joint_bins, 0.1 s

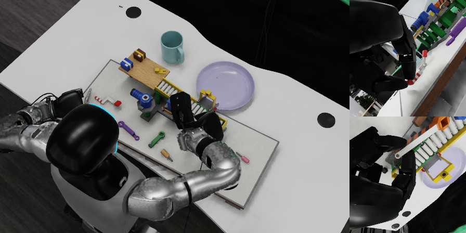R joints -74 -46 96 -6 92 27 -72, 339 -45 142, 23 63 -74, 94 -34 0, 7, tips -8 78 128, -6 95 126, -48 45 62. L joints 15 60 -17 16 88 -6 60, 227 295 71, 67 25 -70, -41 91 -6, 5, tips 6 -84 127, 9 -91 126, -40 -46 63. Camera -286 -384 1383, 42 27 -86, 55 -84 0

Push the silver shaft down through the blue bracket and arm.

128 128 128 128 128 128 128 0 128 128 128 128 128 128 128 128 128 128 128 128 128 128 128 128 0 128 128 128 128 128 128 128 128 128
